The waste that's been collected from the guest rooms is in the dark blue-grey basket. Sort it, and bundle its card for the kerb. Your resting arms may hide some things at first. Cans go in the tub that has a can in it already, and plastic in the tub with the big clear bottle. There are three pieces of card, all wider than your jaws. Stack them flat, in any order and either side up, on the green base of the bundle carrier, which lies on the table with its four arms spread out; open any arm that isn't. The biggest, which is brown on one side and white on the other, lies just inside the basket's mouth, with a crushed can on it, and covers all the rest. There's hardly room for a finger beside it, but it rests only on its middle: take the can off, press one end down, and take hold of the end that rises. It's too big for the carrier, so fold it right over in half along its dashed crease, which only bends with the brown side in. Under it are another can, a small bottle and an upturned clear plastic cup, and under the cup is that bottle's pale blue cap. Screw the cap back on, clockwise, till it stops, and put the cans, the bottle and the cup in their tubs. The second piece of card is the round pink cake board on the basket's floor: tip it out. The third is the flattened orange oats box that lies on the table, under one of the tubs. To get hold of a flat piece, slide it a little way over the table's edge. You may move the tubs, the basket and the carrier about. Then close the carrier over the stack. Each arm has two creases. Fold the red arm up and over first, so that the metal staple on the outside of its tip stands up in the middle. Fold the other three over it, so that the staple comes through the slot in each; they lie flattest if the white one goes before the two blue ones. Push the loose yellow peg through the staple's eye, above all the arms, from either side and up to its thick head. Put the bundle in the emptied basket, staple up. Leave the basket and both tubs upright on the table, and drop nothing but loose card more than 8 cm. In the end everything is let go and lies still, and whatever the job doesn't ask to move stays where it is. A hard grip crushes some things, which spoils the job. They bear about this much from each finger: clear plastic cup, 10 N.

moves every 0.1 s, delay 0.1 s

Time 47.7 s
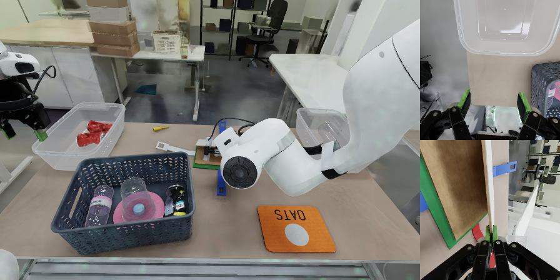C538 R537624398519550584504414551004e592509292 L386593362500600500600500499073e410511245

R498506496507499499496
R499505497507499500496
R500505497506500500496
R499502499503500500496
R498500500
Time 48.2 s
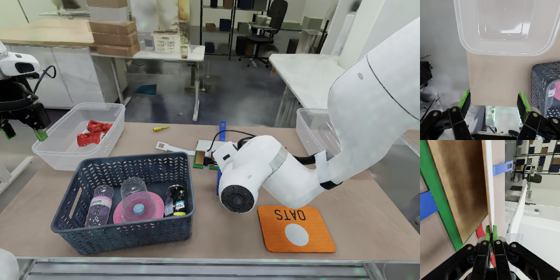C538 R537627396520541589503409541004e588510294 L386593362500600500600500499073e410511245

hold
hold
hold
R499499501501499500516
R500499500501500500516
R500499500500500500515
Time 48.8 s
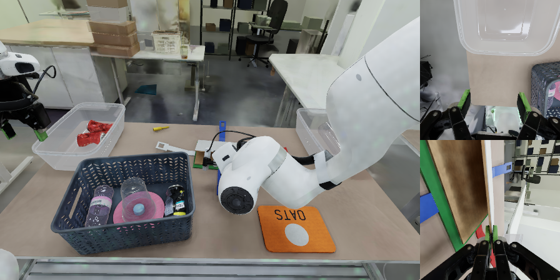C538 R537627396519540589502409541010e588510294 L386593362500600500600500499073e410511245

R500500500500500500505
R499494488
R499488476
R500479479494499501500
R502475492488497503500
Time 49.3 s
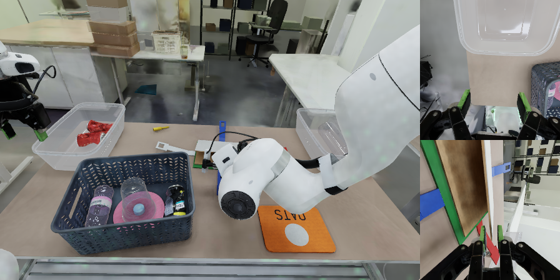C538 R536624391519542589503409542021e591509291 L386593362500600500600500499073e410511245

R502480512482496504500
R503490518482495504500
R499505522482496504500
R499512524482495504500
R499521517485496503500
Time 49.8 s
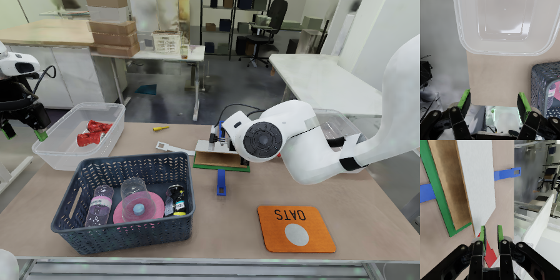C538 R537618397508567573505426567021e601506286 L386593362500600500600500499073e410511245

R499521509491498502500
R498517501495499501500
R498512500
R499511500
R500512498
